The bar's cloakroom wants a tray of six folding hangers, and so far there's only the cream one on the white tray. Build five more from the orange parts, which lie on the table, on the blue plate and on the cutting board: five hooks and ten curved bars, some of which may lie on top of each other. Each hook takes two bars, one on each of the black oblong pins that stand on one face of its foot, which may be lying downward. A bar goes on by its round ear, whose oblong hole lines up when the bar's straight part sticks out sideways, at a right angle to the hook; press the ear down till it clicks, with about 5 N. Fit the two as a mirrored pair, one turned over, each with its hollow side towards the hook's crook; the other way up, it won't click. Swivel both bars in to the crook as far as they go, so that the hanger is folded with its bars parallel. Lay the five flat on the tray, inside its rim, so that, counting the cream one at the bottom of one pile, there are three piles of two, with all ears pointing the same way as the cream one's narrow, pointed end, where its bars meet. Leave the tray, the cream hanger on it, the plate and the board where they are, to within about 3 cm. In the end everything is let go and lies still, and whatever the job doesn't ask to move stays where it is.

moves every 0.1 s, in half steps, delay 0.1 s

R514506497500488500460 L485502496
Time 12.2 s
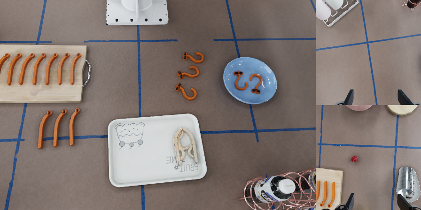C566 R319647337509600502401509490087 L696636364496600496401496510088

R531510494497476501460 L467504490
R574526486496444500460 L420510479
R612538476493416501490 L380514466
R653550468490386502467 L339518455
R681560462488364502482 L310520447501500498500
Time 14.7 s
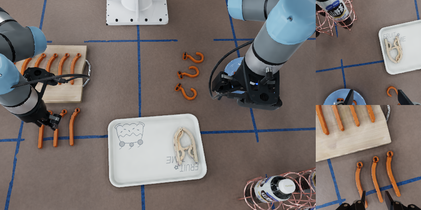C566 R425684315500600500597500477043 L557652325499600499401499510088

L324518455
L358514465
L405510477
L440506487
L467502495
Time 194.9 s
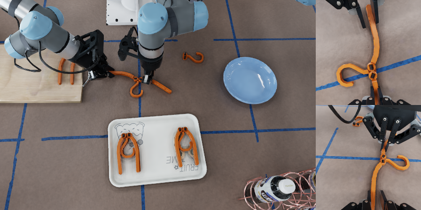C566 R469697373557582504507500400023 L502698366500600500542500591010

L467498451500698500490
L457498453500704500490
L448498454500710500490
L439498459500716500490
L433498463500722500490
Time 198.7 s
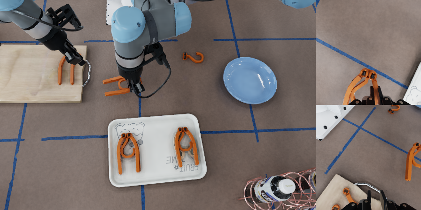C566 R442682375535594504554483418022 L489685348500600501558501419011

R359536544466344568504 L622502313499316497490
R389552535477378553506 L621504315498318499490
R422564525485412539506 L615502319498324499490
R452552516494448524506 L595502349498354499490
R475538509497472512500 L577500376500382500490
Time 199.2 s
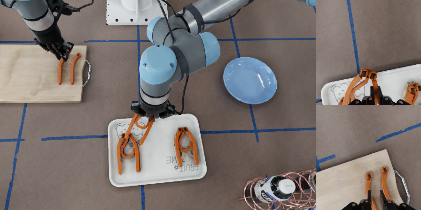C566 R425687380504600500596496472023 L507686322500600500600500499011

R487524505499488506500 L551498415500422500490
R492512503500494504500 L532496446500452500490
R495508502 L518494468498474499490
R497504503 L511494481497488501490
L506494487497494501490
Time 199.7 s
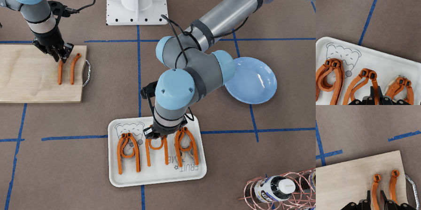C566 R422690381500600500598500480024 L514686310500600501592499538011

L504494491
L504496491
L504498495
L503500497
hold
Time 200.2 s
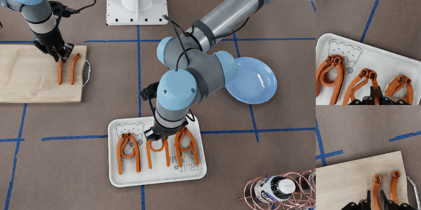C566 R422691381499600500598501480024 L514685309500600500591500541011

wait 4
R501506498 L499514502
R500512500 L499530502
R498520499 L499548502500498500490
R497524501 L498564504
R497520501 L496560505
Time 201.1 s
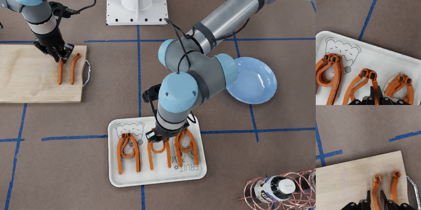C566 R422692381500600500598500480024 L516688308500600500591500541011

R498514499 L494552504
R498510499500500500488 L494542504
R498506499500500500488 L494532504
R500504500500500500475 L494522504
R500502500500500500475 L494514504
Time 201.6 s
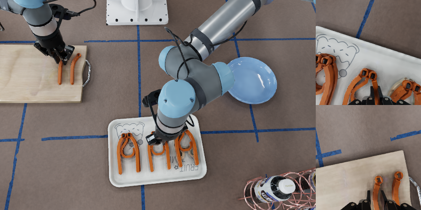C566 R422694381500600500598500480021 L516696309500600500591500541011

R500502500500500500482 L492508503
R500502500500500500487 L492504503
R500486500500500500489 L492502503
R500470500500500500489 L495500502
R498432499500520500489
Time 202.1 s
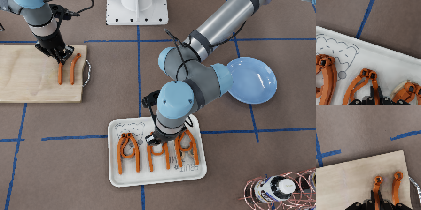C566 R422694381500600500598500480010 L515697309500600500591500541010

R500398496500540500490
R499400493500580500490
R498410490500614500490
R498428488500640500490
R499442487500656500490
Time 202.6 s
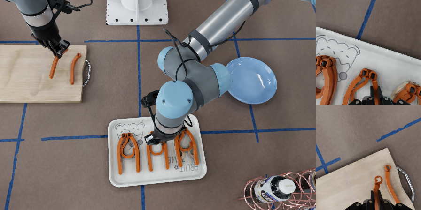C566 R423682381500600500589500454010 L515697309500600500591500541010

R500450485500664500490
R502452486498668499490
R502456486498662499490
R502458486500656500490
R501466487500628500490
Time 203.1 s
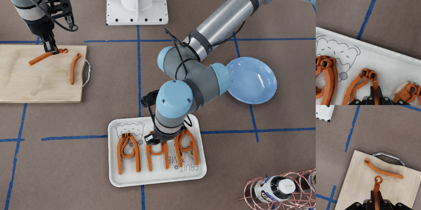C566 R423675379500600500525500403010 L515697309500600500591500541010

R502472490500600500490
R501480494500566500490
R500486496500540500490
R501490498500522500490
R501494498500510500490
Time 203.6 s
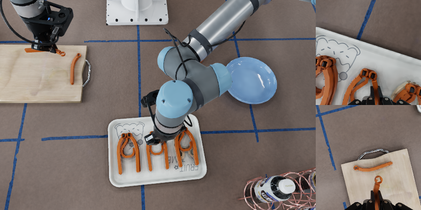C566 R423671378500600500476500403010 L515697309500600500591500541010

R501496498
R501496498
hold
hold
hold
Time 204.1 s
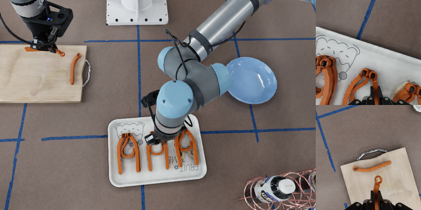C566 R423671377500600500473500404010 L515697309500600500591500541010

hold
L500500500500500500514
L500498500500500500507
L500498500500500500507
L500498500500500500507
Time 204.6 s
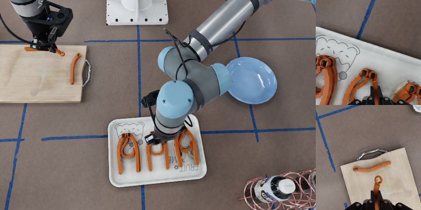C566 R423670377500600500473500404010 L515697309500600500591500541013

L500480500
L500460500
L514432534500488500540
L525410567500476500540
L546426620500458500540
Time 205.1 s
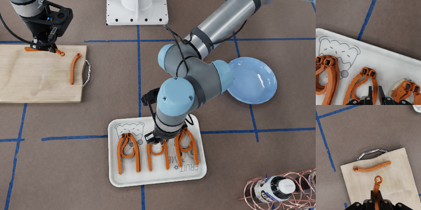C566 R423670377500600500473500404010 L515693310500600500591500542017

L563448664500444500540
L577474696500434500530
L582492720502428501515
L585500728502426501500
L588504731502424501500
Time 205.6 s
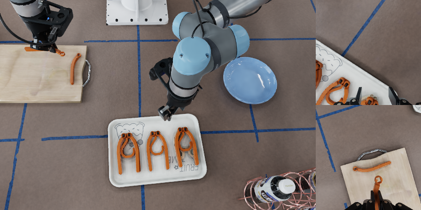C566 R423670377500600500473500404010 L525685333500600500575500566058

L587506733500424500500
L589508734500424500500
L589508734500422500500
L587506733500422500500
L581520713500428500500
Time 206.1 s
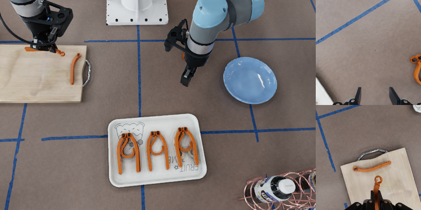C566 R423671377500600500473500404010 L538687368500600500543500590060

L573534695500436500500
L551550639500454500500
L532562592500470500500
L517550553500484500500
L507536529502492501500
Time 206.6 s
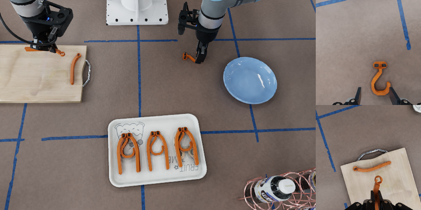C566 R423671377500600500473500404010 L548692393500600500515500599060

L503524514
L501514509
L499508506
L498506506
L498504504
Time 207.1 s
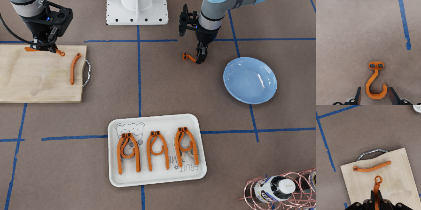C566 R423671377500600500473500404010 L549696395500600500512500599060

hold
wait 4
L500504500
L499510502
L499518502
L501522503
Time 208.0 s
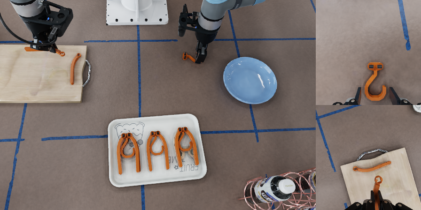C566 R423671377500600500473500404010 L549697396500600501512499599060

L501518503
L502514501
L500508500498500499489
L500504500498500499489
L500502500498500499460
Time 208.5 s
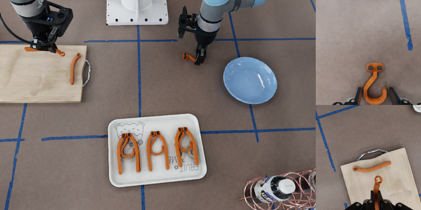C566 R423671377500600500473500404010 L549699396500600500512500599060

L500502500500500500460
L501500498500500500460
L501500498500500500460
L501484498500500500460
L501468498500500500460
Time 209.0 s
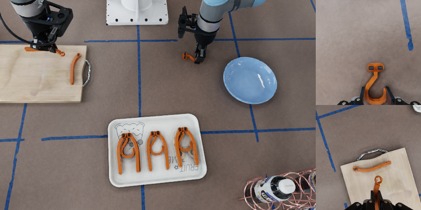C566 R423671377500600500473500404010 L549699396500600500512500599045

L489426491500510500460
L476390479500520500490
L433402447500550500490
L391422419500580500490
L358454395500604500490
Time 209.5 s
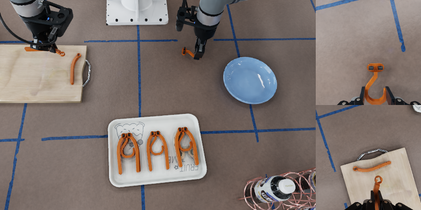C566 R423671377500600500473500404010 L545689394500600500521500598045

L336478380500620500490
L327492371500628500490
L320498366500632500490
L319502364500634500490
L317502363500636500490
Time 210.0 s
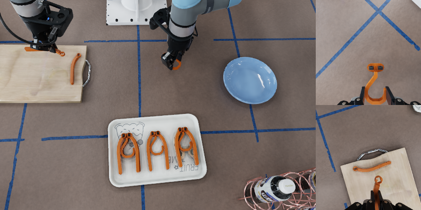C566 R423671377500600500473500404010 L521686376500600500573500568045

L335522377500622500490
L352538389500608500490
L397558421500576500490
L433570447500550500490
L465566470500528500490
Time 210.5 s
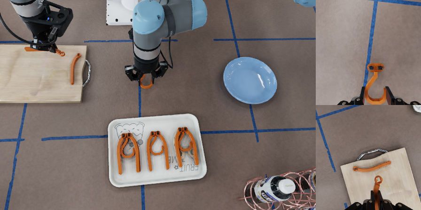C566 R423671377500600500473500404010 L498691360500600500599500515045

L483558484500514500490
L492540492500506500490
L494524498
L496512498
L497504501
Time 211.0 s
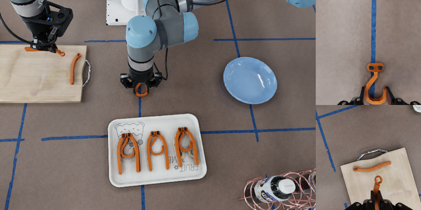C566 R423671377500600500473500404010 L495699357501600500600499506045

hold
hold
hold
hold
L500500500500500500514
L500498500500500500511
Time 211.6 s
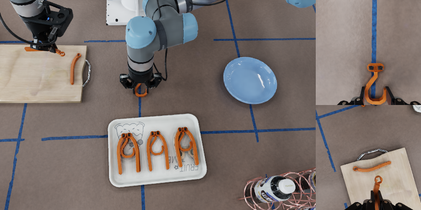C566 R423671377500600500473500404010 L495699357500600500600500506045

L500498500500500500511
L500498500500500500511
L500482500500500500510
L501468498
R513504499 L513428499
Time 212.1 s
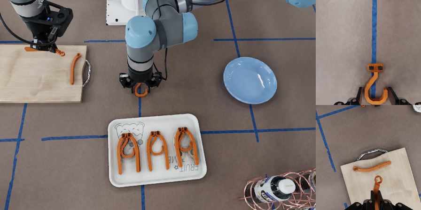C566 R423671377500600500473500404010 L495699357500600500600500506056

R529506497 L529394499
R570518495 L580390502
R608528492 L628398507
R648536489 L668418513
R678542487 L695434516
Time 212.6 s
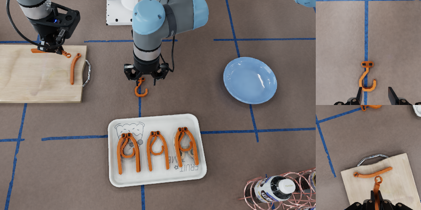C566 R430672377500600500473500404010 L502685358500600500600500506056

R695546486 L708444517
R706548486 L716450519
R712550487 L719454518
R714550487 L721456518
R696562488 L712458519
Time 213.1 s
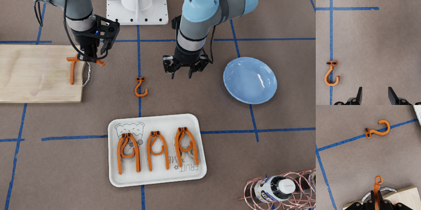C566 R458679374500600500473500404010 L532677361500600500600500506056

R680572490 L704458518
R633574494 L666466514
R591572496 L632472511
R553554499 L586480507
R529536499 L553488503
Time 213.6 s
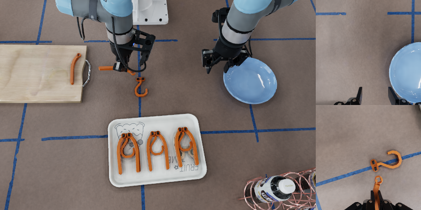C566 R481690373500600500473500404010 L559672363500600500600500506056

R515520500 L530492500
R508510501 L516496498
R506504502 L510498498
L506498496
L503498497
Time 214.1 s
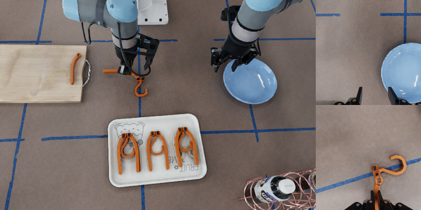C566 R484693373500600500473500404010 L564671364500600500600500506056

hold
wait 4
R500500496500498500490
R503500493500494500490
R503506493
R503508493
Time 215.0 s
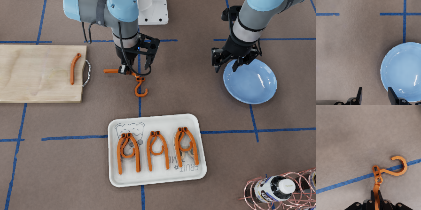C566 R484693373500600500474500403010 L565670363500600500600500506056

R501512494
R500514496
R500518496
R499524497
R499524497
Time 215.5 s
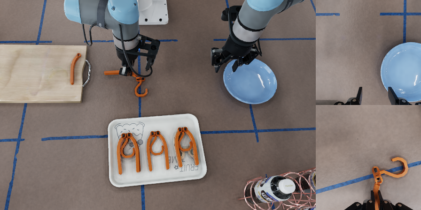C566 R485695372500600500476500403010 L564670363500600500600500506056

R500522500
R500522500
R500520500
R500516500
R500512500
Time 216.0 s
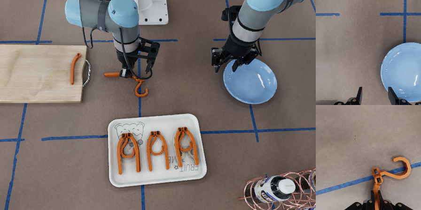C566 R485697372500600500476500403010 L564670364500600500600500506056

R500508500
R498506499
R497506501
R497506501
R497506501
R497506501
R497506501
R497506501
R497506501
R497506501
R497506501
R497502501500500500514
R497498501500500500511
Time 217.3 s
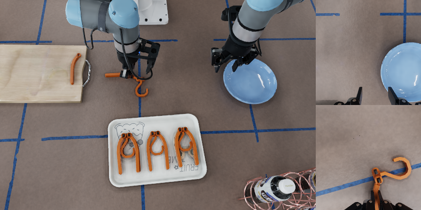C566 R485698372500600500476500403010 L564670364500600500600500506056

R497498501500500500511
R497498501500500500511
R496484500500500500508
R496470500
R479434498500512500500
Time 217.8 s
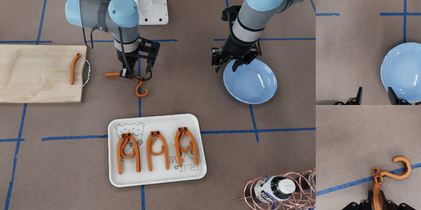C566 R485697372500600500476500403021 L564670364500600500600500506056

R461402494500524500500
R410410486500560500500
R364426481500590500500
R327450476500616500500
R302470474500632500500
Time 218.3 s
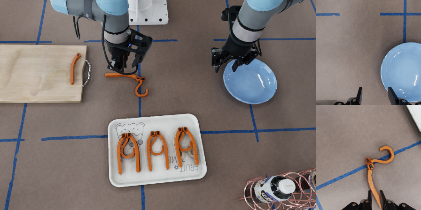C566 R476686371500600500456500410021 L564670364500600500600500506056

R291480474500640500500
R285486473500644500500
R308508476500630500500
R331530478500614500500
R383546485500580500500
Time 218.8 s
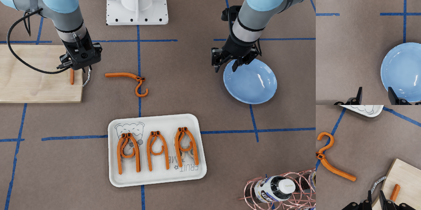C566 R446683367500600500409500460021 L564670364500600500600500506056

R424556489500552500500
R457544493500528500500
R476534496500514500500
R488520497500506500500
R494512498
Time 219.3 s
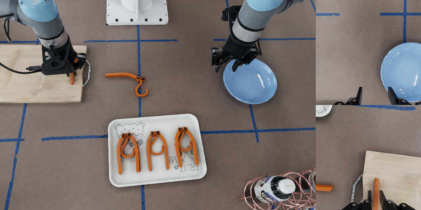C566 R435689366500600500401500486021 L564670364500600500600500506056

R496508498
R498506499
R498504499
hold
hold
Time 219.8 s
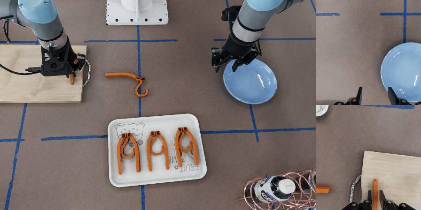C566 R434690366500600500401500487021 L564670364500600500600500506056

hold
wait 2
R498500499 L487490499496494509488
R497500497 L472480499492488518488
R497506497 L434452498484470548488
R497512497 L399424496476454572490
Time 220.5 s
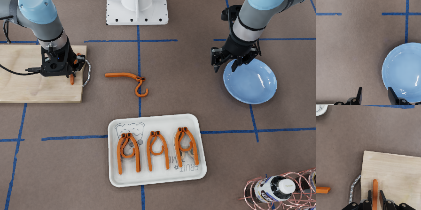C566 R434691366500600500401500487021 L563670363497600498600503508052

R499518497 L365396494479440600500
R499522497 L341374495485430622500
R501518498 L325360501504432639500
R500514500 L320354503520438652500
R503508499500500500491 L315346506541452659500
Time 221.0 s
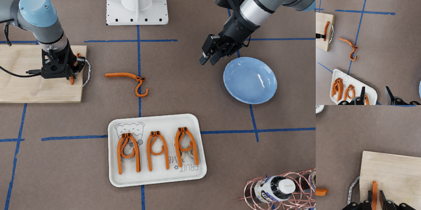C566 R433693365500600500401500487021 L543656361453586481580550533044

R503504499500500500491 L311340508556464668500
R503500499500500500479 L312338511571482665500
R503500499500500500479 L314338512582498664500
R502500501500500500484 L342356513576510643500
R500500500500500500488 L370378514568518621500
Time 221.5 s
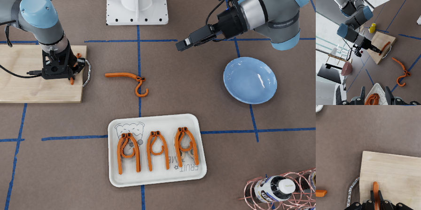C566 R434694365500600500401500487010 L519637361411541481524579557044

R500482500500500500490 L409408515554518588500
R500464500500500500490 L442440512537516557500
R519418497502506486490 L470466509520510530500
R537376494506510472490 L484484506511506515500
R577350487510522441490 L491492505504502506500
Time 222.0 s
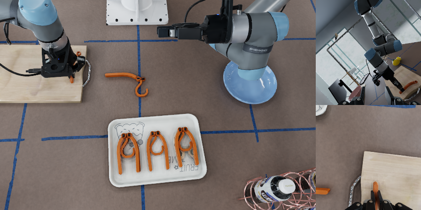C566 R435690365501600500401501487009 L506625362400502493496567575044

R614334483514532417490 L494496504
R641328480521538396490 L497498503
R659324479526540383490
R664322479533540377490
R664322479537538372490
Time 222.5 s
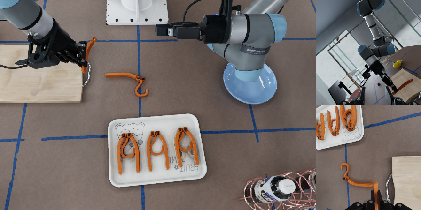C566 R453667362544590503410543505009 L505624362400500494495565576044

R665318480545532369490
R670312479551530365490
R670310479556524365490
R671308477559520362490
R647330482554514379490
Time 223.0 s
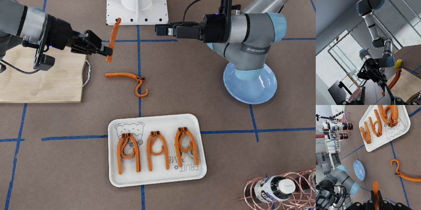C566 R476644358586550505451582529009 L505624362400501494496566575044

R622354489547508396490
R581394493534504425490
R546434498522500453490
R522464501513500475490
R511482500506500487490
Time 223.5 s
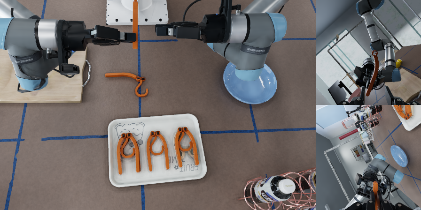C566 R493625356600504506494587548009 L505624363400501494496566575044

R504492502502500494490
R502496501
hold
hold
hold
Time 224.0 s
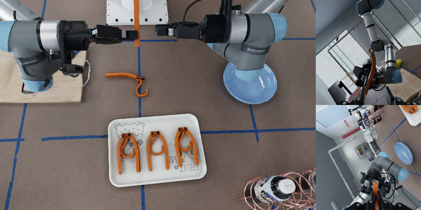C566 R493623356600500506497587550009 L505624363400501494496565575044

hold
L492490508501502503481
L485482515501502503481
L465458535501506503481
L447438553501508503490
